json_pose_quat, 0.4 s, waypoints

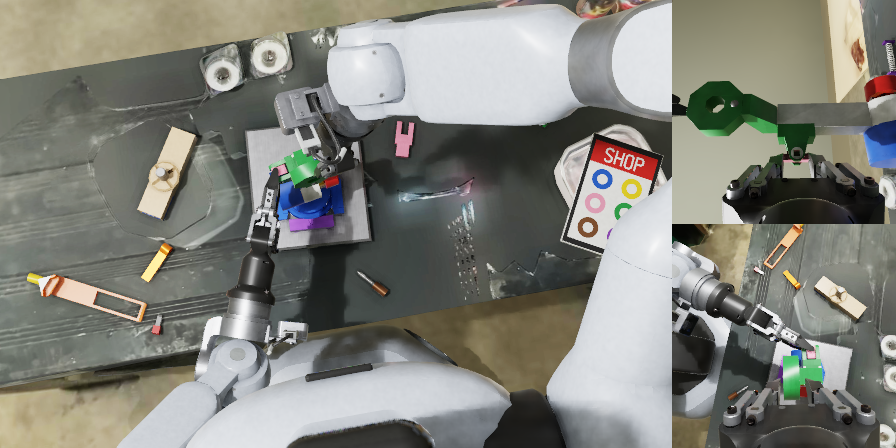R 387 -18 364, -5 26 -97, 99 16 -1, 29. L 406 40 235, 94 -35 -1, -2 -1 -100, 28. Camera 118 1 1500, 16 -3 -99, -18 -98 0
{"right": {"position": [0.387, -0.018, 0.364], "rotation": [0.104, -0.643, -0.755, -0.081], "gripper": 0.029}, "left": {"position": [0.406, 0.040, 0.235], "rotation": [0.397, -0.409, 0.583, -0.579], "gripper": 0.028}}

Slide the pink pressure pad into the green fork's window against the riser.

{"right": {"position": [0.387, -0.018, 0.363], "rotation": [0.108, -0.644, -0.753, -0.080]}, "left": {"position": [0.408, 0.029, 0.235], "rotation": [0.397, -0.409, 0.587, -0.574], "gripper": 0.001}}
